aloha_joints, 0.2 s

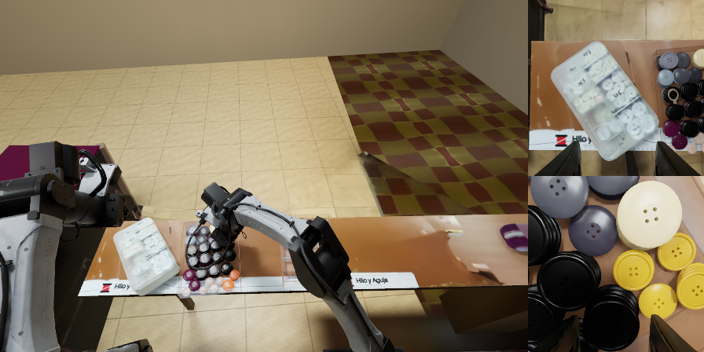R joints 46 133 113 -56 -3 -13, 344 101 51, 13 21 -97, 87 -50 0, 42. L joints 14 78 98 -83 5 12, 279 327 305, 46 1 -89, 0 -100 -1, 43. Camera -53 -2 815, 65 -3 -76, -3 -100 1
[0.236, 1.358, 1.706, -1.450, 0.092, 0.216, 0.44, 0.809, 2.324, 1.976, -0.978, -0.056, -0.230, 0.43]

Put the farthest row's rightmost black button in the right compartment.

[0.236, 1.358, 1.706, -1.450, 0.092, 0.216, 0.43, 0.809, 2.329, 1.944, -0.969, -0.056, -0.230, 0.44]
